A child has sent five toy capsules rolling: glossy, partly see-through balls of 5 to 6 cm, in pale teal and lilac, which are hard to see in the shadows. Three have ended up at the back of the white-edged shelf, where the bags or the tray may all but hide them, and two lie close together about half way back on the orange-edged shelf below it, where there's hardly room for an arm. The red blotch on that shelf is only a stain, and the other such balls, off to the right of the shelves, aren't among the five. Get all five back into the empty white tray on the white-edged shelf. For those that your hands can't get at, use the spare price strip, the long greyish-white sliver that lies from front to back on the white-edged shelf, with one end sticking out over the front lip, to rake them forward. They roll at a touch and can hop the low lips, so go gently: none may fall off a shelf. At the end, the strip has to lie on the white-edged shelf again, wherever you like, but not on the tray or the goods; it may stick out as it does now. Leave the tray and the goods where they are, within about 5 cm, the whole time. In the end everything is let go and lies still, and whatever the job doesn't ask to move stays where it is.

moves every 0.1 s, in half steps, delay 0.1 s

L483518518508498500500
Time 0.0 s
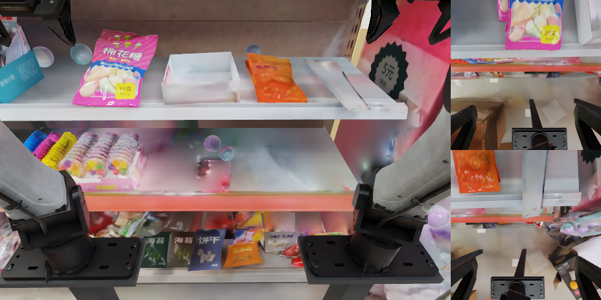C537 R569527361499588547600501500098 L427529361499588547600500501098

L467536536518496500500
L467540536518496498500
L470538533520500498500
L468536540524502499500
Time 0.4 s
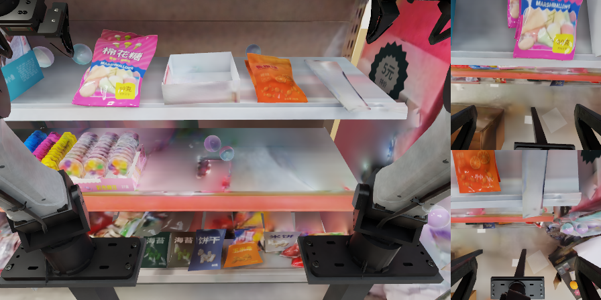C537 R569527361499588547600501500098 L422536367497585553600501505098

L476528532520502500500
L480528531518504498500
L476524540520504500500
L467528548522502497500
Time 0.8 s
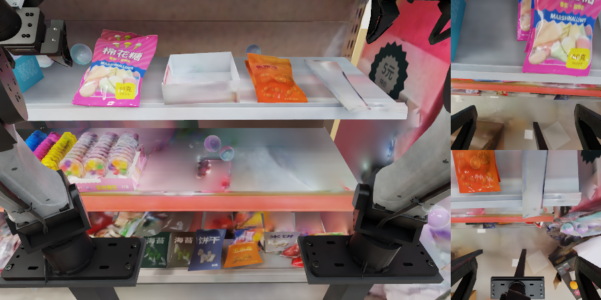C537 R569527361499588547600501500098 L416542374495578562600501507098

L466532550520502496500
L465532555520504496500
L466528559520504496500
L464524561522504497500
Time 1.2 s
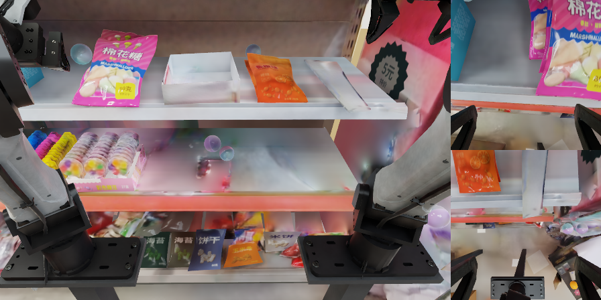C537 R569527361499588547600501500098 L407548385494569572600501507098

L463524563524504497500
L476518542517502494500
L479518544517502492500
L471512555521504495500
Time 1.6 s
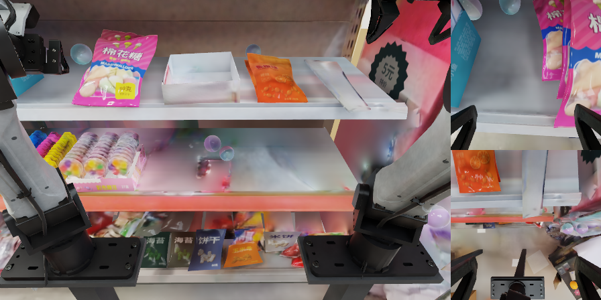C537 R569527361499588547600501500098 L402552395494560580600502506098

L475512546517502494500
L481520543513502493500
L480512551518504496500
L482510567520504496500
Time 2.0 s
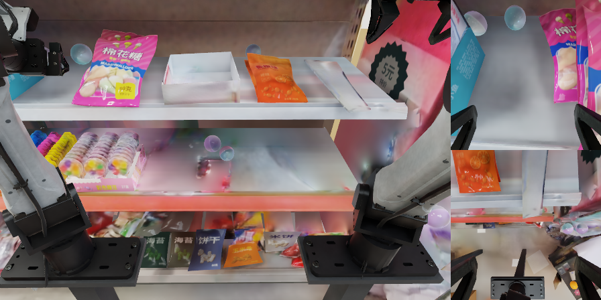C537 R569527361499588547600501500098 L396553404493550586600503506098

L489516572519506494500
L490510578517504494500
L493504581515504495500
L493494571514502497500
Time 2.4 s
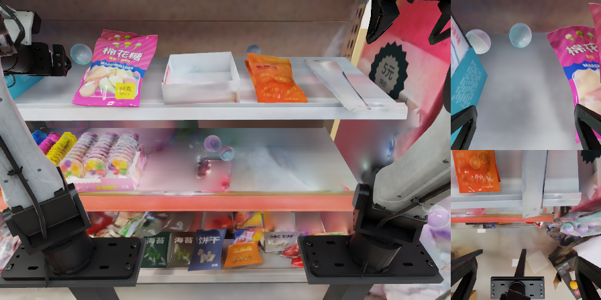C537 R569527361499588547600501500098 L393557415494543590600502505098

L486472579516500500500
L484460587517498502500
L486462579515496501500
L488466574510496500500
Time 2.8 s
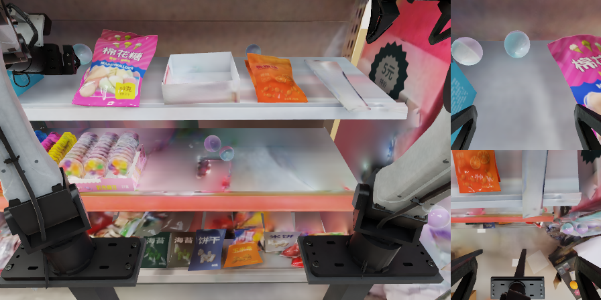C537 R569527361499588547600501500098 L393559428497538592600501503098

L485462573511494502500
L485458573511494502500
L488464550511494502500
L487464542511494502500
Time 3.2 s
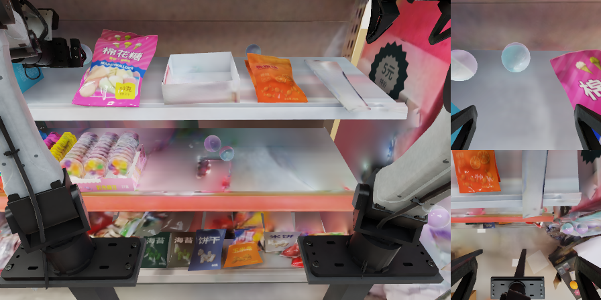C537 R569527361499588547600501500098 L393558437496536593600500504098

L486464540509496502500
L487464544509496502500
L490464539509496502500
L493470534506496501500
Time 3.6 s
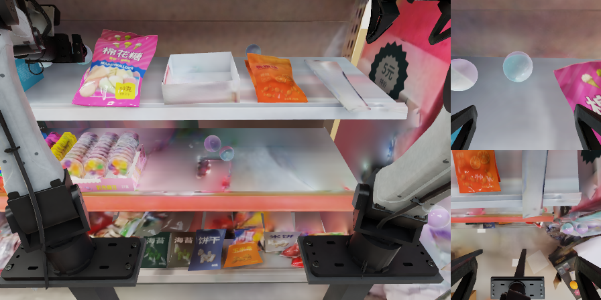C537 R569527361499588547600501500098 L392556441495535594600500506098

L493472532506498501500
L492472530506498501500
L492472530506498501500
L494474528
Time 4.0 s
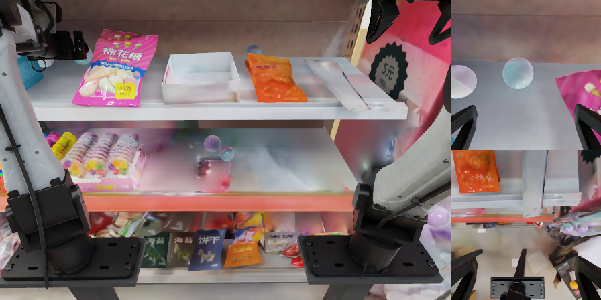C537 R569527361499588547600501500098 L391555444494534594600499506098

L493474522
L493476516
L493476514
L493476514
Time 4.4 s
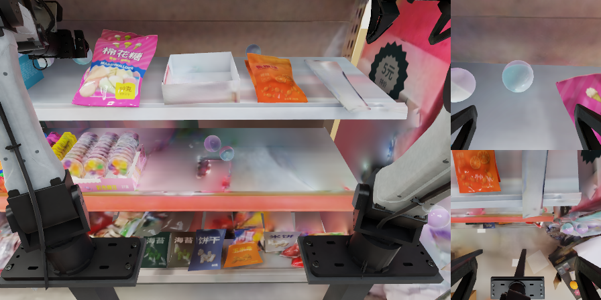C537 R569527361499588547600501500098 L391555445494534594600499506098

L495476513
L496482511
L497492507
L499498504
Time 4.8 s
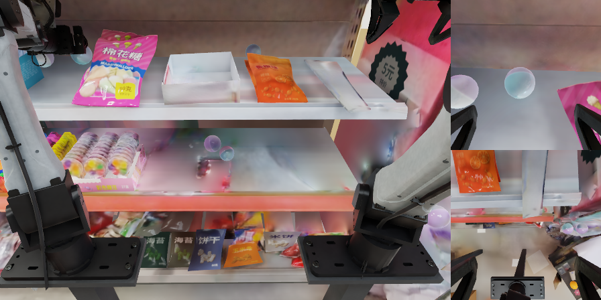C537 R569527361499588547600501500098 L391552447494532595600499507098

hold
hold
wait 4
L501500516
L503500534498500502500
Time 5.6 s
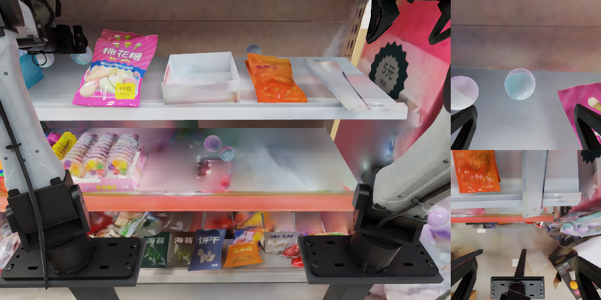C537 R569527361499588547600501500098 L391552448493532595600500507098

L505504550499502504500
L504508556497504507500
L498512558495504507500
L496512556492506510500
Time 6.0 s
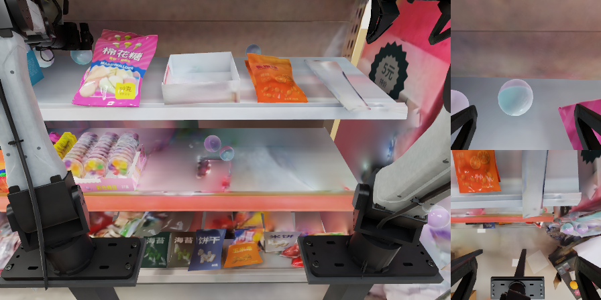C537 R569527361499588547600501500098 L392553458495533594600500505098

L495512554488508513500
L495512550487510515500
L489514543487512515500
L484516538485514516500
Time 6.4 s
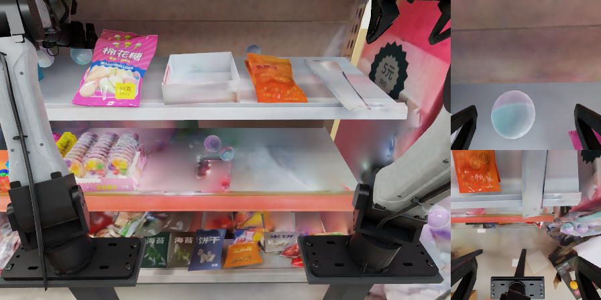C537 R569527361499588547600501500098 L391555466497540592600503501098

L480522529481516514500
L478524521479518515500
L484526512479520517500
L480528504479520517500
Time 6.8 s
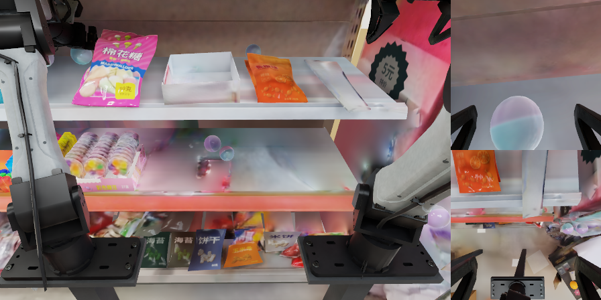C537 R569527361499588547600501500098 L389560471501553585600507494098

L479530498481518516500
L479534496483516514500
L481530496486512511500
L483524496490510510500
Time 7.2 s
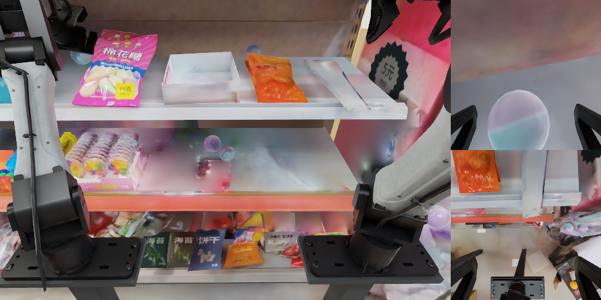C537 R569527361499588547600501500098 L389565471504564577598511485098

L483512496496508509495
L483506498499504506495
L483504496501502504490
L484508493498502502490
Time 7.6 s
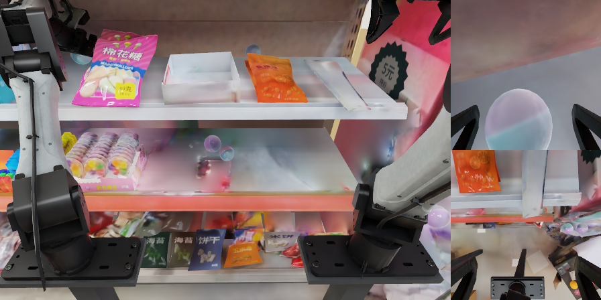C537 R569527361499588547600501500098 L388566471505566575597513481092

L484510493498500502490
L484508493498500502490
L487510495498500500490
L491510496498500500490
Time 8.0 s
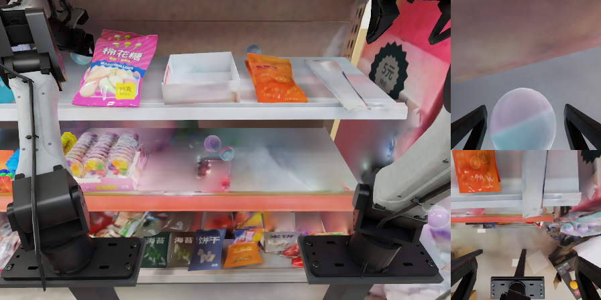C537 R569527361499588547600501500098 L387566471504566575597515482074

L498510498498502498490
L502508500498502498490
L502502502500502498490
L502494502502500500490
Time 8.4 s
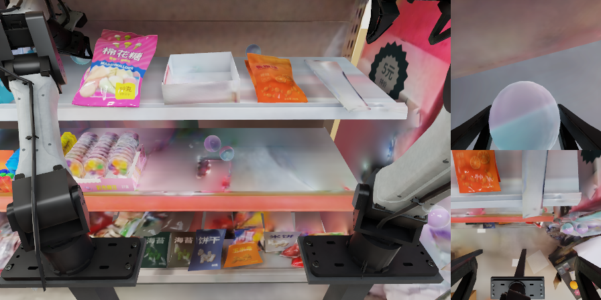C537 R569527361499588547600501500098 L386568470505567574597514481061

L502490502502500500490
L504492499502500500495
L504492499502500500495
L507470505510500500495
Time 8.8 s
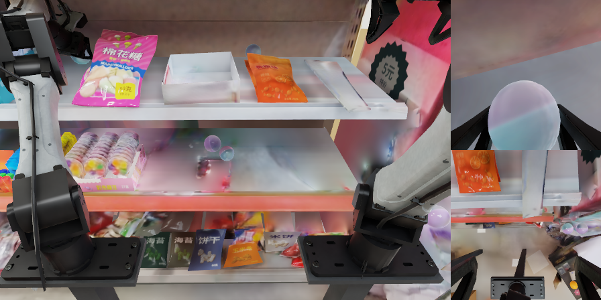C537 R569527361499588547600501500098 L386568471504566575597515481061

L510446510516498499505
L511438514522498497500
L514430517526498496500
L518426515527498494500
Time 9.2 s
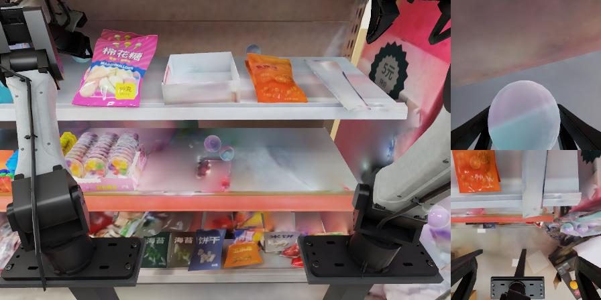C537 R569527361499588547600501500098 L385566474504560580597517483061

L519426514529500494500
L519428512529500492500
L520432508528500490500
L518434500528502490500
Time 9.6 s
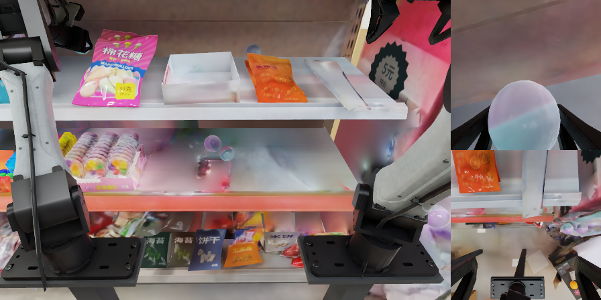C537 R569527361499588547600501500098 L385561477504547588598518487061

L517434494528502490500
L517434486528502488500
L514434481528502488500
L516438470526502486500
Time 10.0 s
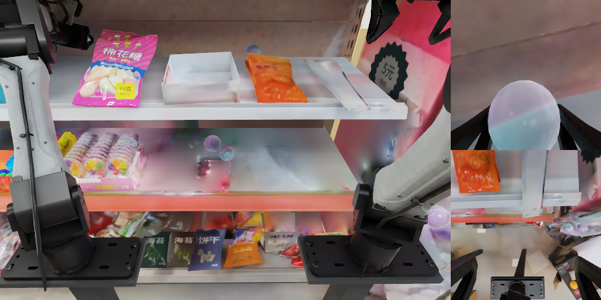C537 R569527361499588547600501500098 L387556478506533594598516488061

L516440462524500487500
L520442451522500487500
L523440444522500487500
L522440430520500487500
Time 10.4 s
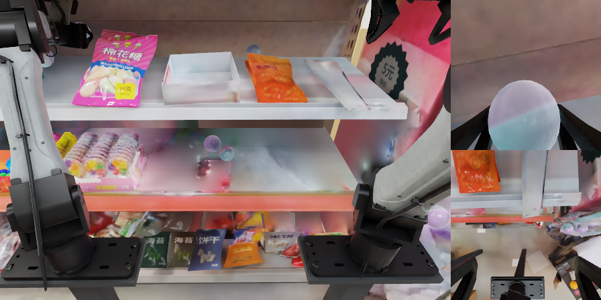C537 R569527361499588547600501500098 L389552473508523597599513489061

L519440416519500486500
L514444423516500488500
L515446421514500489500
L519450418512500489500
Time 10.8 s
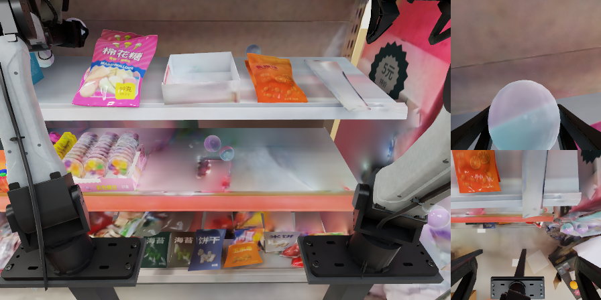C537 R569527361499588547600501500098 L392546460509513599599508490061

L522452411512500489500
L513456438511498494500
L515460435511498494500
L519466426511498494500
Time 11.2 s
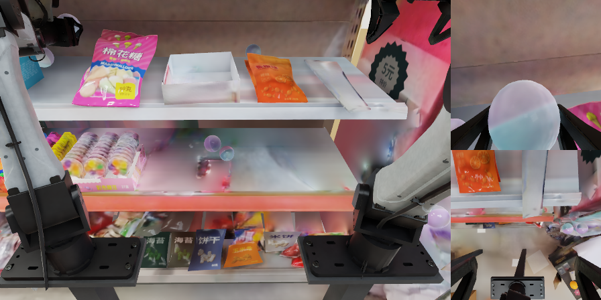C537 R569527361499588547600501500098 L394542449508508599599505491061

L524466413508498492500
L517464437509500494500
L523462438511500495500
L532474432511500494500
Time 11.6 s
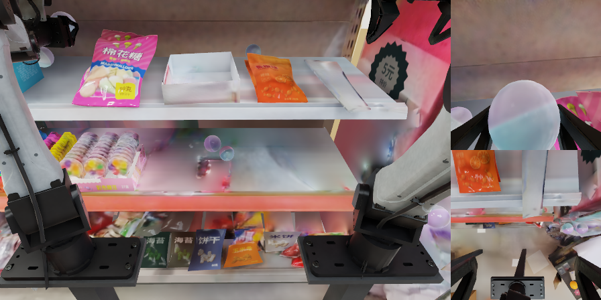C537 R569527361499588547600501500098 L397539439508505600600503492061

L538480420508498492500
L549474424511500494500
L559474432511500495500
L564482439511500495500
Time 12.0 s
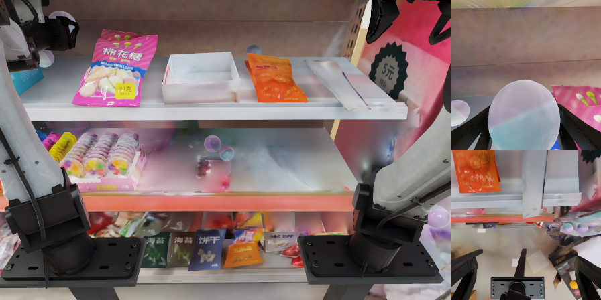C537 R569527361499588547600501500098 L403537428508500600600501492061

L575490451507500496500
L582494462505500495500
L579494466505500497500
L574498474503498497500
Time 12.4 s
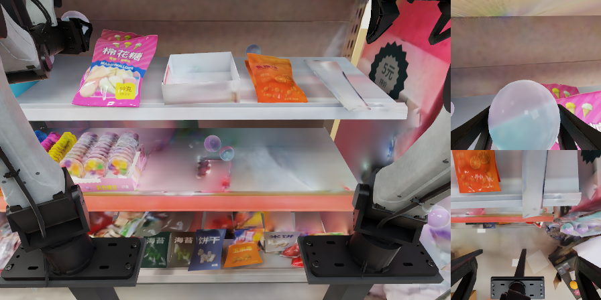C537 R569527361499588547600501500098 L418536420513497599599501487061

L576502481501498496500
L579504485501498496500
L577506487499498496500
L574506490497498497500
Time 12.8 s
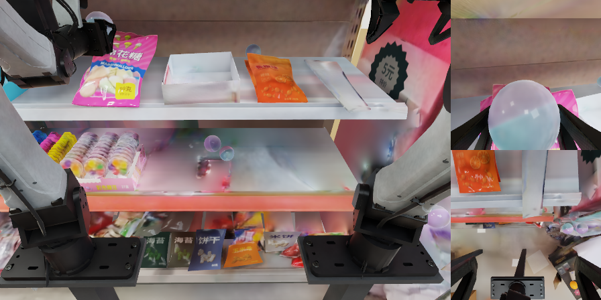C537 R569527361499588547600501500098 L431536418517497598599501483061

L574504492498496498500
L575500496498496498500
L574498500498496498500
L568496504498496500500
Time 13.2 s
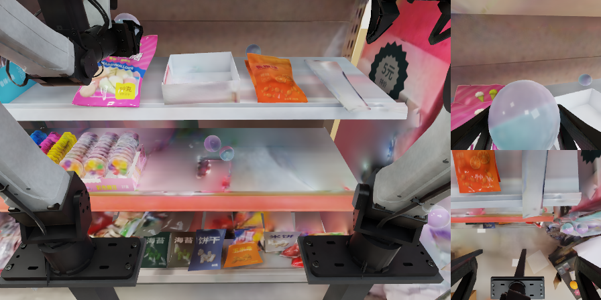C537 R569527361499588547600501500098 L447537418522499598598499478061

L566496510497494503500
L566498520495494503500
L568498528495494503500
L542492524498492502500
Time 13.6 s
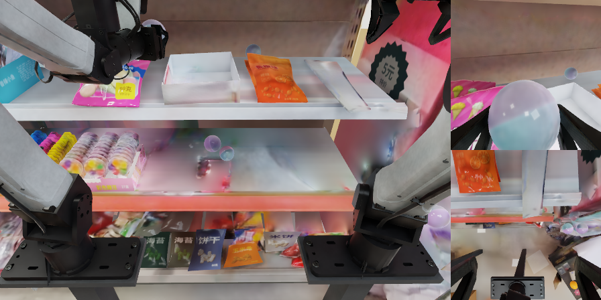C537 R569527361499588547600501500098 L462540419526506596597499474061

L540494526497490503500
L550496532495490503500
L566500539493492504500
L543496527497492503500
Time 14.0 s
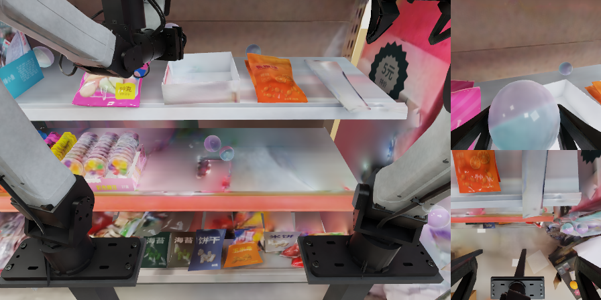C537 R569527361499588547600501500098 L473543423526513596597500474061

L537498531496490501500
L545504535494490501500
L561512544490490500500
L541506530494490499500
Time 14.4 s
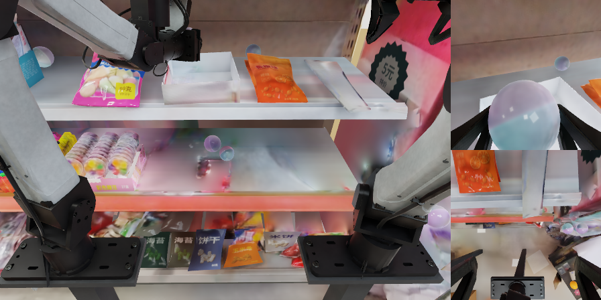C537 R569527361499588547600501500098 L480547427524519595597502475061

L532510534489488498500
L534518542483486498500
L531516540485488497500
L528522537485490495500
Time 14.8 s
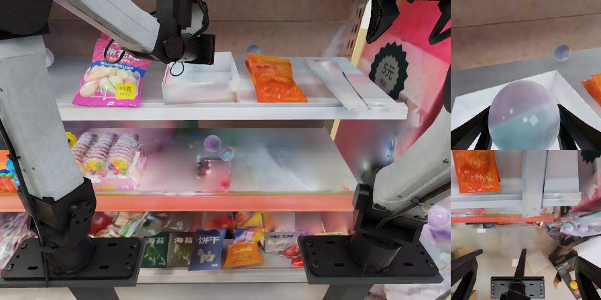C537 R569527361499588547600501500098 L486553433521531593597501477061

L520520535485490495500
L520518535487490495500
L519516529489490494500
L515506521495492495500
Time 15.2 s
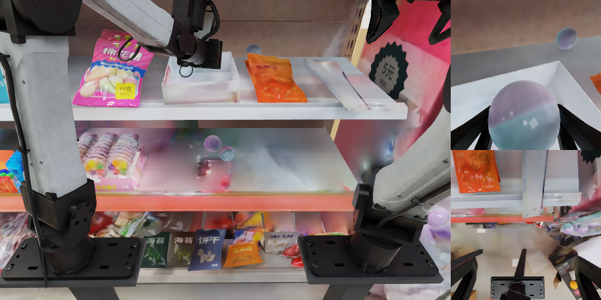C537 R569527361499588547600501500098 L490561438518543588598499480061

L514500519497492495500
L514498519497492497500
L516498519497494497500
L516498517499494496500
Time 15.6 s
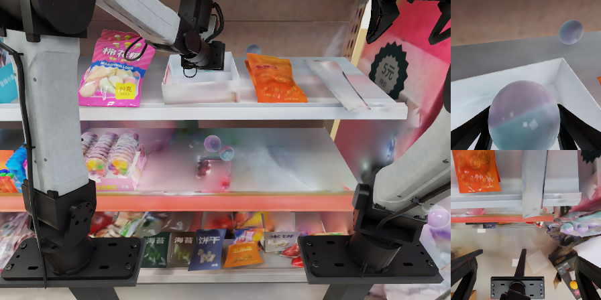C537 R569528361499588547600501500098 L491563440517547587598497482061

L516498515499494496500
L516500515498494498500
L513498514
L510494510502494498514
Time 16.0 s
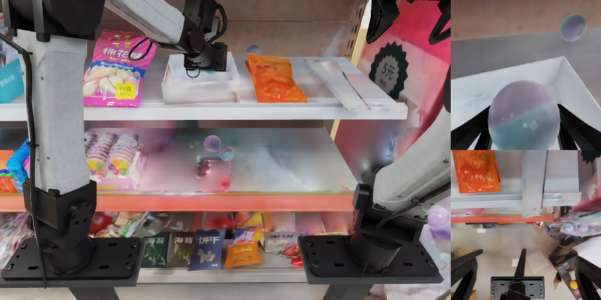C537 R569528361499588547600501500098 L492565441517550585598497482061

L508490507503494497511
L508490507504496499506
L506490507
L506490507
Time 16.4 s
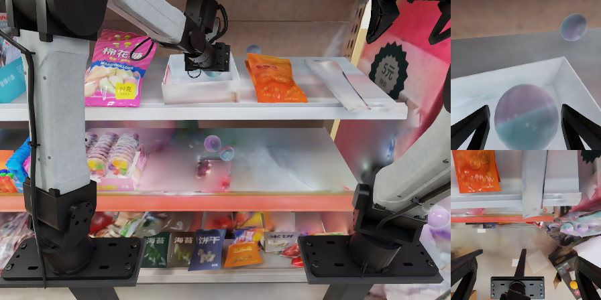C537 R569528361499588547600501500098 L493565442517550585598496483072

L505494503
hold
hold
hold
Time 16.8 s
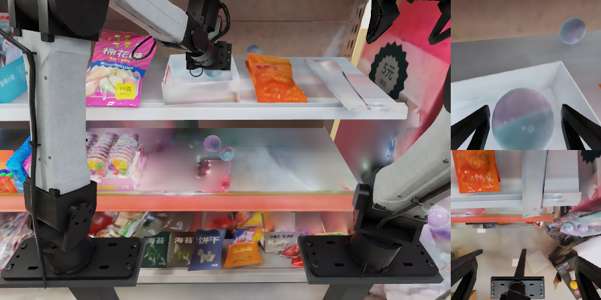C537 R569528361499588547600501500098 L493564442515549586599497484072

hold
L500496502
hold
hold
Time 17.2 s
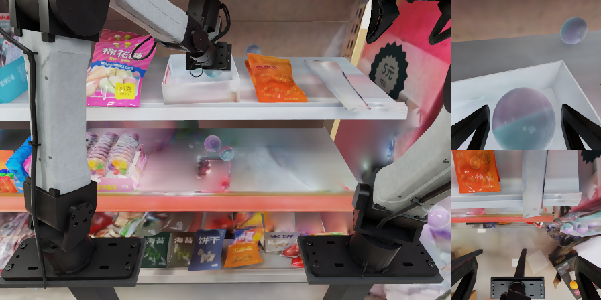C537 R569528361499588547600501500098 L493564442515549586599497484072

hold
hold
L494474489510500498500
L487450476518500496500
L476438456524500499508
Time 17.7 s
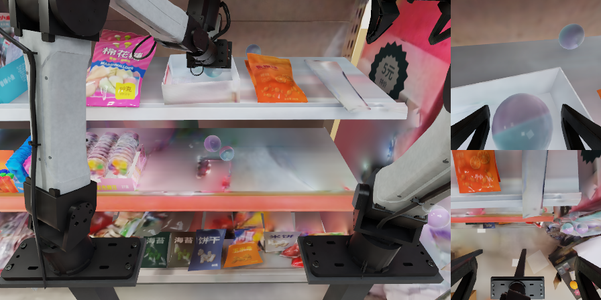C537 R569528361499588547600501500098 L493562443516545588599495484072

L469432441527498502508
L464426436532498505500
L457434434532498507500
L441452437529496510500
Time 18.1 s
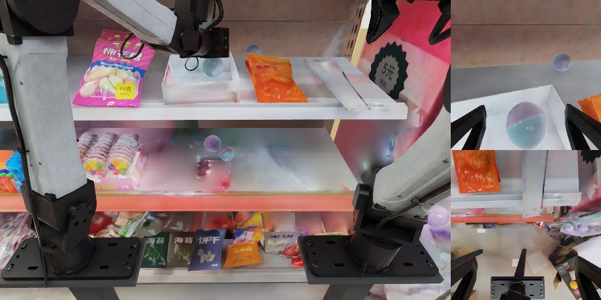C537 R569528361499588547600501500098 L490549437517527595599494484080

L430464442523494511500
L429474448519494510500
L416478455516494509500
L411482458514494507500
